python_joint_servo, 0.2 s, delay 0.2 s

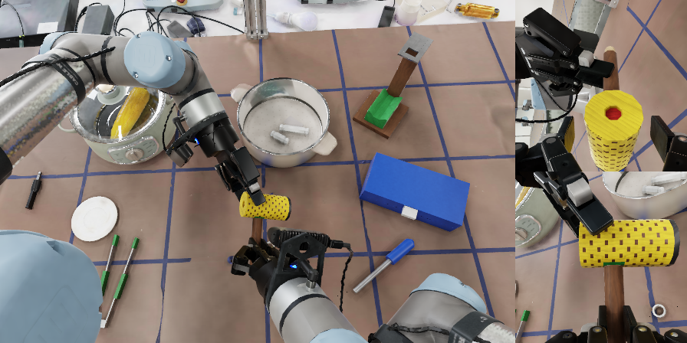R joints 132 -96 142 -178 -100 -314, 299 10 196, 59 31 -75, -1 -92 -39, 17. L joints -100 -119 -83 -128 55 240, 377 16 210, -80 -44 -40, 25 37 -89, 69. Camera 174 -15 800, 41 3 -91, -2 -100 -5
right.servo_j([2.295, -1.683, 2.478, -3.098, -1.753, -5.486])
right.gripper.move(0.017)
left.servo_j([-1.745, -2.083, -1.443, -2.231, 0.966, 4.188])
left.gripper.move(0.069)

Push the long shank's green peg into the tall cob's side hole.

right.servo_j([2.294, -1.681, 2.478, -3.101, -1.753, -5.487])
right.gripper.move(0.000)
left.servo_j([-1.717, -2.114, -1.356, -2.296, 0.993, 4.204])
left.gripper.move(0.072)
